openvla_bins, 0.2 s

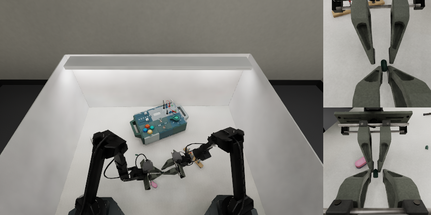R 16 352 916, -84 50 21, -26 -71 65, 18. L -12 365 915, 81 19 55, 26 72 -64, 6. Camera 975, 1 -67 -74

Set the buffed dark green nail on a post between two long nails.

136 125 127 128 128 128 67 127 128 127 128 128 128 0
